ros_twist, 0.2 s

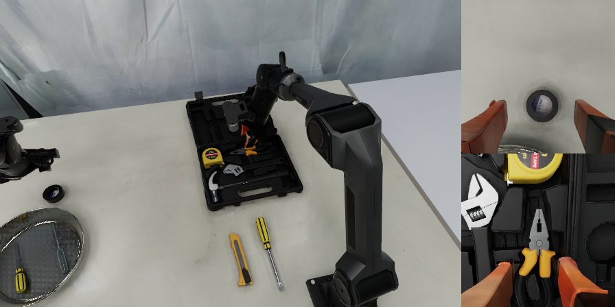R 443 -194 80, 5 18 -98, 100 2 6, 37. L 415 358 121, 42 9 -90, 19 -98 -1, 61. Camera -92 -15 717, 60 -15 -78, -21 -98 2

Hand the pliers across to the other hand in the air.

right_twist: {linear: {x: 0.004, y: 0.004, z: -0.029}, angular: {x: -0.01, y: 0.08, z: 0.01}}
right_gripper: {position: 0.038}
left_twist: {linear: {x: 0.000, y: 0.000, z: 0.000}, angular: {x: 0.00, y: 0.00, z: 0.00}}
left_gripper: {position: 0.062}
